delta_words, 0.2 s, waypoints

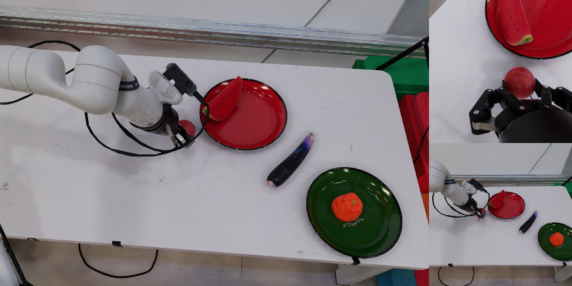R -79 756 476, 28 91 32, 64 7 -76, 58. Camera 796, 1 86 51, 100 -1 0

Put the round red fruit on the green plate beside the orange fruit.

R right 4 up 36 away 1 tipaway 0 close 41
